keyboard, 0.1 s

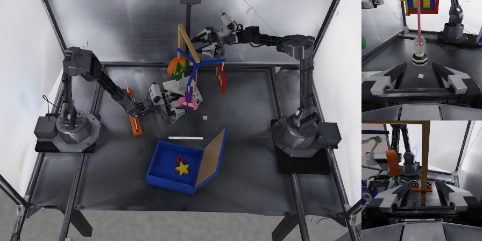R 64 944 1038, -95 -1 -31, -30 -4 95, 50. L 21 1068 829, 95 14 29, 29 1 -96, 54. Camera 1206, 0 82 57, 100 0 0

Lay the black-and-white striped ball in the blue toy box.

L> d5 f1 w2
